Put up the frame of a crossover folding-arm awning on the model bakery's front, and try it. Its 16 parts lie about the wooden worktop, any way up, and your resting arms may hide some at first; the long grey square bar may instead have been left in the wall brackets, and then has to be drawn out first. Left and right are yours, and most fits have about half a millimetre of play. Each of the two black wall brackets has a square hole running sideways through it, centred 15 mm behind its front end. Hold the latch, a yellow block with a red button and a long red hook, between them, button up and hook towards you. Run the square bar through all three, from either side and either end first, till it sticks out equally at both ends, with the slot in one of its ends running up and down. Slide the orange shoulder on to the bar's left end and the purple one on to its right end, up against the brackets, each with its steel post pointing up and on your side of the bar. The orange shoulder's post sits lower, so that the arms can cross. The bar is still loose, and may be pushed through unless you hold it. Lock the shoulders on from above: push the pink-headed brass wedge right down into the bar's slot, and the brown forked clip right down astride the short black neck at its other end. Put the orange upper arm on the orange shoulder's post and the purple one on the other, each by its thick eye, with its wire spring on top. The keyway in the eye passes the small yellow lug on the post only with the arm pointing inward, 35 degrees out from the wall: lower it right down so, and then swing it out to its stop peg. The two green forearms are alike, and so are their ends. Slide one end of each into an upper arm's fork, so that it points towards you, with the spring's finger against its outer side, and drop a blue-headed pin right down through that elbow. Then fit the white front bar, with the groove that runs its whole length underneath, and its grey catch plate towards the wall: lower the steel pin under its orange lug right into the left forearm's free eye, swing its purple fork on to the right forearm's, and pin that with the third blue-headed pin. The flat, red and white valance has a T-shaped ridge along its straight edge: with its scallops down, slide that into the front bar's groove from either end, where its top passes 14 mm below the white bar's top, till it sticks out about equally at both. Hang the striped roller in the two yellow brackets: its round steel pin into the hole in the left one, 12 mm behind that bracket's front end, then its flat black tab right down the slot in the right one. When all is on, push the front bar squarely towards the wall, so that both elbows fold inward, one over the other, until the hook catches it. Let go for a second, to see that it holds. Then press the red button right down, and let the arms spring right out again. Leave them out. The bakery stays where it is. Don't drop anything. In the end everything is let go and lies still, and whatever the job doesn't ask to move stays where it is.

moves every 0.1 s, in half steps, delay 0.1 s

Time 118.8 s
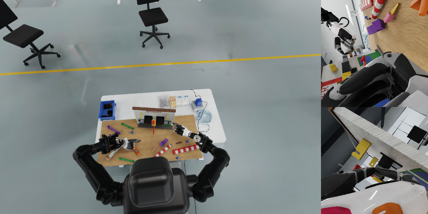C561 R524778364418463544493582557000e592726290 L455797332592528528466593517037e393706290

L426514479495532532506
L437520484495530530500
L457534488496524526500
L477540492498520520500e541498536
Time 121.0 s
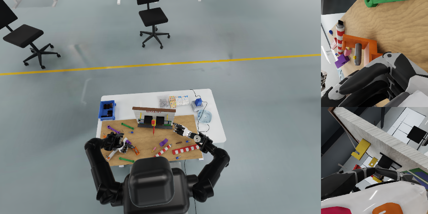C561 R524778365418463544493582557000e592726289 L440814323580560496443578526042e406705300

L512512499
L508510497500500500496
L504506498e517496510
L502502498500500500492e515494509
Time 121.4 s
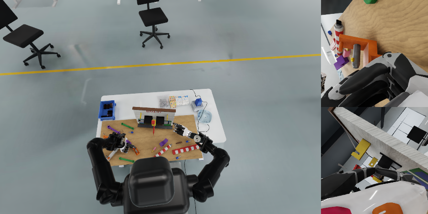C561 R524778365418463544493582557000e592726289 L442816323580560496443578526042e408706301

L507496507502502498493
L504498502
hold
hold
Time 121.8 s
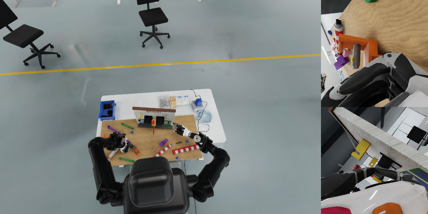C561 R524778365418463544493582557000e592726289 L443816323580559496444578526037e410705302

hold
L500500500500500500465
L500500500500500500465
L498500500500500500471
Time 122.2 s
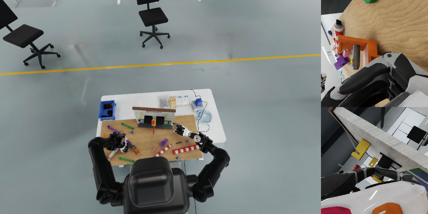C561 R524778365418463544493582557000e592726289 L443816323581559496444578526033e410705302

L500500500500500500471
L500500500500500500471
L500496500
L500490500
L500478500
L500470502
L500480504e511474507
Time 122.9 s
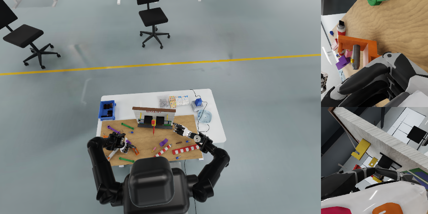C561 R524778365418463544493582557000e592726289 L442814323580559495444579526033e409703302

L499480506e513474507
L509470507
L508472505
L502484504
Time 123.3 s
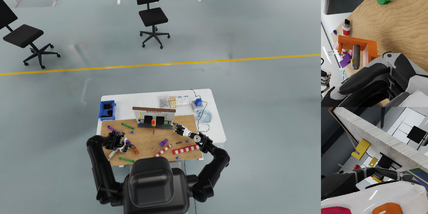C561 R524778365418463544493582557000e592726289 L442809323580559495444578526033e410699302

L500494504
hold
hold
L507484507506504501490
L513470511514506503490
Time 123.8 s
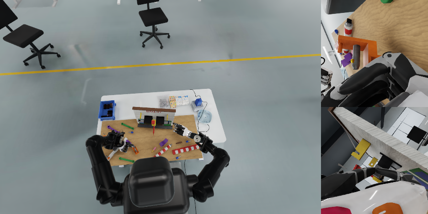C561 R524778365418463544493582557000e592726289 L442808323580559495444578527033e410697302

L516460525526514504490
L519456536534520505490
L514452547541522508490
L509452555545524510490
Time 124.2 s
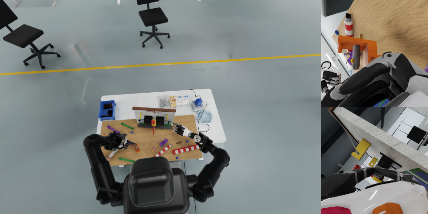C561 R524778365418463544493582557000e592726289 L445801328578563499445568548033e410691302

L503452560545524510490
L498452564545524510490
L492452570545524510490
L488452571545524510490
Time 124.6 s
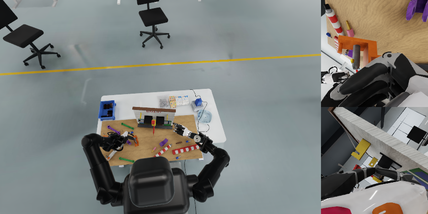C561 R524778365418463544493582557000e592726289 L445793339574567507450547573033e410686301

L485452577547522512490
L483452581547522512490
L485456577543522512490
L486462571537518511490
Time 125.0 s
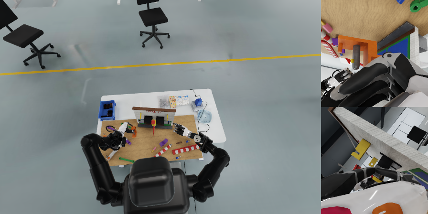C561 R524778365418463544493582557000e592726289 L442782357570569519465510593033e410686301

L499470560531514509490
L512476551525512508490
L526488528514510505490
L533494513508506503490
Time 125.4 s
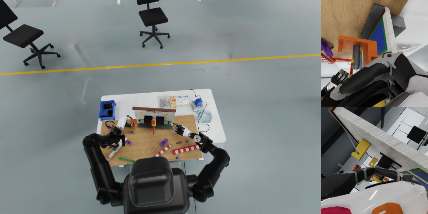C561 R524778365418463544493582557000e592726289 L442776368567569527474489596033e411688301

L524498504
L510502501
hold
hold
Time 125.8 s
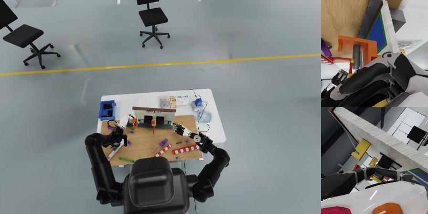C561 R524778365418463544493582557000e592726289 L445776369567569527476486596033e413689302

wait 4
R504498500495494508500
R506496499493488513500
R508498501491484515500
R506498501486482519500
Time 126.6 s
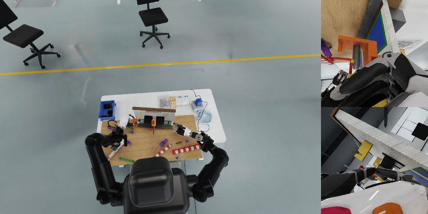C561 R526777364418459540484584553000e591728290 L445776369567569527476486596033e413689303

R498500502489486515500
R486502501493490509500
R486500501497494506500
R494500501
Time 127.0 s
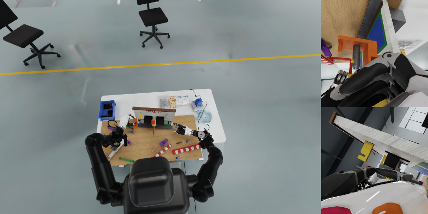C561 R525777364419454536472585545000e586732292 L445776369567569527476486596033e413689303

hold
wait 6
R496500500 L504498500
R494500499 L508496499
R494500499 L506498499
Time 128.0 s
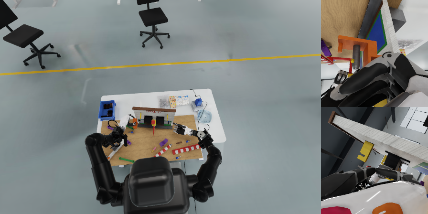C561 R525777364419454535471585545000e585732293 L445776369567569527476486596033e413689303

R494500501 L506498499
R492500501 L506498499
R490498501 L508498499
R490498499e497486510 L508498499
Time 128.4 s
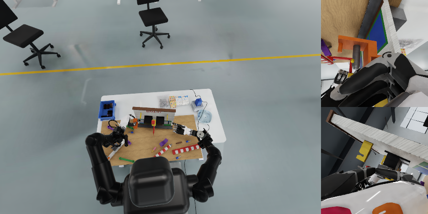C561 R524777364419454536471585544000e584732293 L446776369567569527476486596033e414689303

R490500499e497486510 L510498499e518492506
R490498501 L510498497e520492506
R494498501 L516498497
R496500500 L512498499
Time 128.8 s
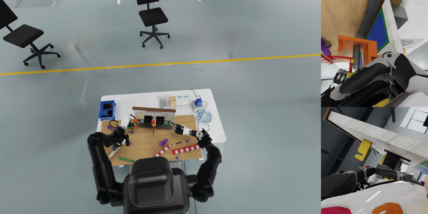C561 R522777364419454535471585544000e584731294 L448776369567569527475486596033e416688304

L508500499
L510498499
L508498499
L508498499
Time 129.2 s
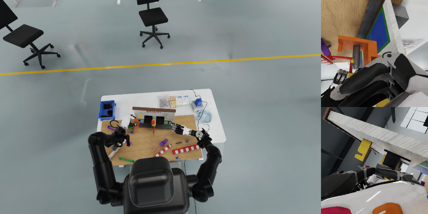C561 R522777364419454535471585544000e584731294 L448776369567569528475486596033e417688304

L508498499e512494503
L508498499e512494503
L510496499
L508498499
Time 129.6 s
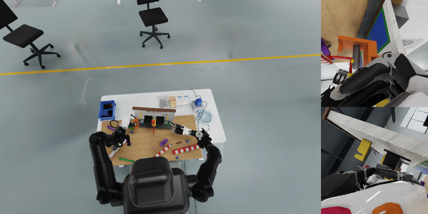C561 R522777364419454535471585544000e584731294 L448776369566569528475486596033e418688304

L508498499
L508498499
L508498499
L508498499
L508498499
L508498499
L508498499
L508496497500502496490
L506496497503500492490
L504498496504496498490
L500500496505496508490
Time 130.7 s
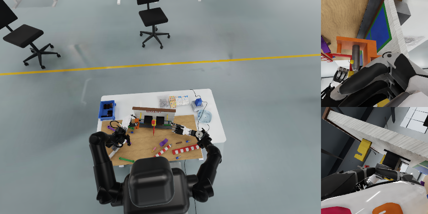C561 R522777364419454535471585544000e584731294 L450775369568567528475486596033e418688304

L524492498501510510490
L522494498493516507490
L506496503490510499490
L504498502491508493490
